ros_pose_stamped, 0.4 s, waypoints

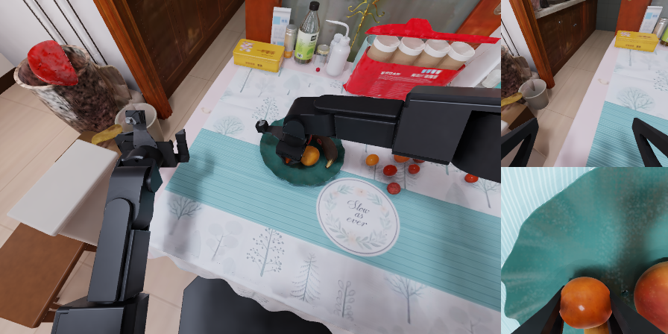R 562 -92 29, 0 -1 -100, 90 -44 0, 37. L 559 235 140, 94 0 -34, 0 -100 0, 99. Base. Camera 217 23 568, 50 0 -87, 0 -100 0
right_pose: {position: {x: 0.5616, y: -0.0920, z: 0.0286}, orientation: {x: 0.848, y: 0.530, z: -0.003, w: 0.004}}
right_gripper: {position: 0.0375}
left_pose: {position: {x: 0.5592, y: 0.2349, z: 0.1402}, orientation: {x: -0.819, y: -0.002, z: -0.573, w: 0.000}}
left_gripper: {position: 0.0989}
base: {forward: 0.0000, left: 0.0000, turn_left: 0.000}

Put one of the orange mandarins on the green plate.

right_pose: {position: {x: 0.5613, y: -0.0948, z: 0.0342}, orientation: {x: 0.848, y: 0.529, z: -0.016, w: 0.005}}
right_gripper: {position: 0.0496}
left_pose: {position: {x: 0.5591, y: 0.2349, z: 0.1400}, orientation: {x: -0.820, y: -0.002, z: -0.573, w: 0.000}}
